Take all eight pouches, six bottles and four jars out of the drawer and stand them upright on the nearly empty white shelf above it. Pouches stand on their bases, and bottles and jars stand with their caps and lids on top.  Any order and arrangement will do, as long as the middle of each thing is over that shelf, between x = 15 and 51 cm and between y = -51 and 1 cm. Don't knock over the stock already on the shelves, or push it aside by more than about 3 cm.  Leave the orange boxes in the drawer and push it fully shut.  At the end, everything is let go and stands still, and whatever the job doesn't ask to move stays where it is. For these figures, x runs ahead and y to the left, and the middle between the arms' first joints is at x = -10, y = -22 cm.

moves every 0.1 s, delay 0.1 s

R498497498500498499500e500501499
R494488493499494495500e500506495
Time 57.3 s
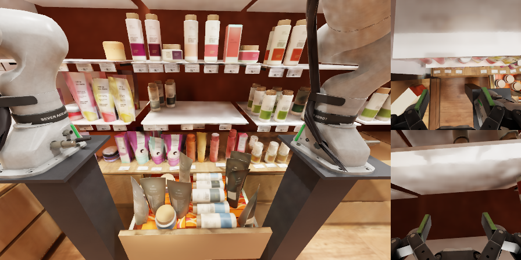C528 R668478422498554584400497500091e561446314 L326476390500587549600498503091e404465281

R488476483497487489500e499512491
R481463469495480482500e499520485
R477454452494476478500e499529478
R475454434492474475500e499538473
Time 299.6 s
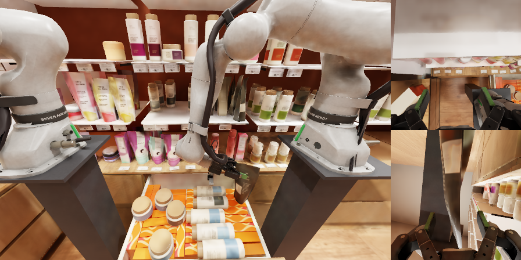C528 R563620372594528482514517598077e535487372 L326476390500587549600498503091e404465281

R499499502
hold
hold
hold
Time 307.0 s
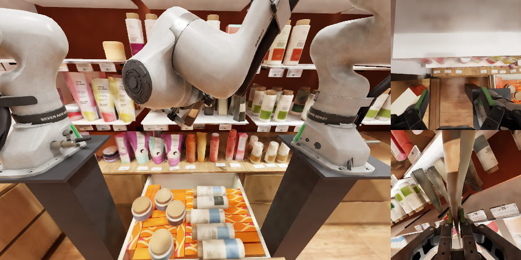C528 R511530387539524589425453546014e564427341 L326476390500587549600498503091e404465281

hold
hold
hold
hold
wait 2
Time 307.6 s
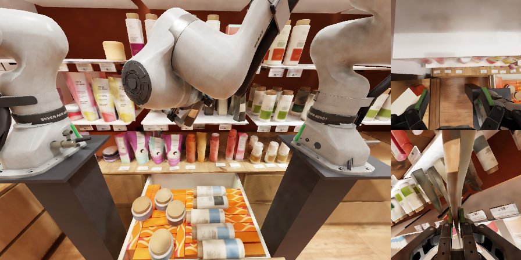C528 R510530386539524589425453546014e564427341 L326476390500587549600498503091e404465281

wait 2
R507499514
R514499528
R515499530
R522500535
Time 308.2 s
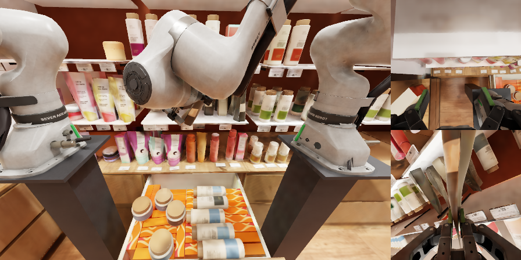C528 R511530391541521589425453546014e564427342 L326476390500587549600498503091e404465281

R527501536498498501490
R529500534497498502490
R533498536496498503490
R535497537496498503490
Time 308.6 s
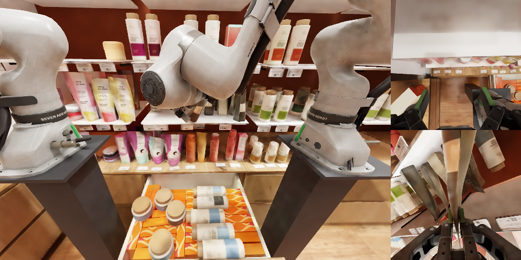C528 R517531402542519589425453546014e564426345 L326476390500587549600498503091e404465281

R534496534495497503490
R533496531492498497490
R532497528488498491490
R528497524485498484490
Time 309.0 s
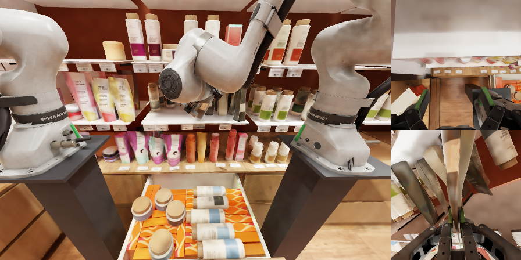C528 R525530412544520588424457548014e568422350 L326476390500587549600498503091e404465281

R524498522483498480490
R522498520482499479490
R521498519482499478490
R520499518482499479490
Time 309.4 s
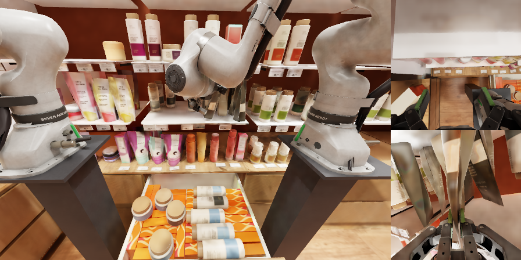C528 R530529420549521585417480553014e569421353 L326476390500587549600498503091e404465281

R519499515483499481490
R517499511485499485490
R514501508486499488490
R513502506487498491490
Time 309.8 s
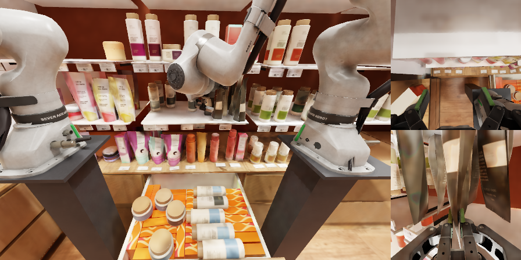C528 R534529425554520582417501555014e569421356 L326476390500587549600498503091e404465281

R512503505488498493490
R512504505488499494490
R512504505489499494490
R512504504489499495490
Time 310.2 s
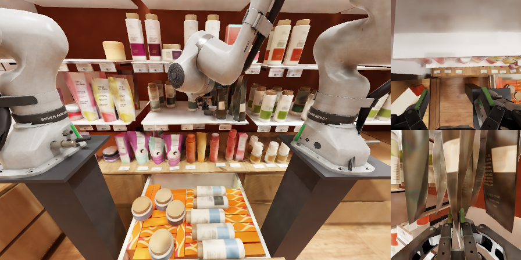C528 R535530427556521580417511555014e569421357 L326476390500587549600498503091e404465281

R510503501491499497490
R509503499492498499490
R508502497493498500490
R507502496494498500490
